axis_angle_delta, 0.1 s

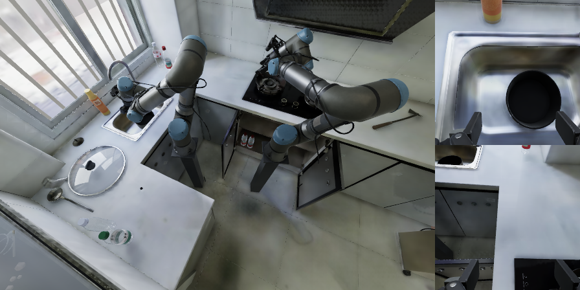R 418 -155 326, 28 61 -74, 94 -34 8, 87. L 199 701 147, 26 44 -86, 92 -38 9, 87. Camera -562 7 977, 52 7 -85, 8 -100 -3

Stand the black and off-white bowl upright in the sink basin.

done
